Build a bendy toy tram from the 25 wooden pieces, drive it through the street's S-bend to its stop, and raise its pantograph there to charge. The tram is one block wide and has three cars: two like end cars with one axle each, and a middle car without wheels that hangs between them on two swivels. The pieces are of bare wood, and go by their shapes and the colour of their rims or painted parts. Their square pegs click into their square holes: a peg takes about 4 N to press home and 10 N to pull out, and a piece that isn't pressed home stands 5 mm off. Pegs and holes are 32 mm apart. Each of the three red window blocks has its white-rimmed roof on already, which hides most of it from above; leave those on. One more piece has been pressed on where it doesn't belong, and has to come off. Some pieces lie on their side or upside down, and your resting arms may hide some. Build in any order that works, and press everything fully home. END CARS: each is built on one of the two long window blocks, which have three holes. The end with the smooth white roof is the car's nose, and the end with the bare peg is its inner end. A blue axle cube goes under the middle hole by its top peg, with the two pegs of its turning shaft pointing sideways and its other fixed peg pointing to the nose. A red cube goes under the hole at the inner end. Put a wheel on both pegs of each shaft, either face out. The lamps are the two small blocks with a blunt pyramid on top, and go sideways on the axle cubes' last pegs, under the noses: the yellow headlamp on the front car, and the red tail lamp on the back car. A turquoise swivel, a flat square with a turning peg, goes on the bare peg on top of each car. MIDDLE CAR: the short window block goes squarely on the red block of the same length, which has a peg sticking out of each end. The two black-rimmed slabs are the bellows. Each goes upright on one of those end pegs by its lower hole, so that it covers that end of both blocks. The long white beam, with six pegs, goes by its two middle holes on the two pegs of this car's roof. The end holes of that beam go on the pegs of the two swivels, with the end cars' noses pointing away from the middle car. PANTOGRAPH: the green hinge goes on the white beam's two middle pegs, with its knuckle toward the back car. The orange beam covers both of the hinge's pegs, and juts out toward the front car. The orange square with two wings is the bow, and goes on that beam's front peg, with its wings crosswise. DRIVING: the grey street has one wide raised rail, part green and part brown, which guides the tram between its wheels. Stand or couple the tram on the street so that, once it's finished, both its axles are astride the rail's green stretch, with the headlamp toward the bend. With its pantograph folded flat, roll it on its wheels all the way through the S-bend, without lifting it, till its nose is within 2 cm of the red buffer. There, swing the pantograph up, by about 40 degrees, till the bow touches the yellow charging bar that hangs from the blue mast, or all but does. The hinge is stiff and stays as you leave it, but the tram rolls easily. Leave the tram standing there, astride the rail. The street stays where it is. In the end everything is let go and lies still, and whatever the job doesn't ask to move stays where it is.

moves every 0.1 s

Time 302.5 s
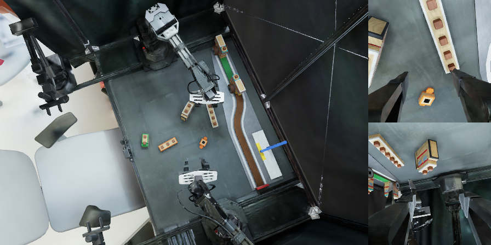C579 R511784269487574567401492490046 L529813332505600494600495497047

L512510501500485506500
L511515502501484506500
L513522504502481507500
L515524506502485503500
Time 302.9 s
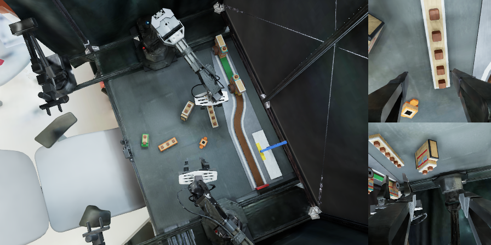C579 R511784269487574567401492490046 L533820334499600497599502517047

L516523507502489500500
L510513504501495499500
L504507503
L500502502
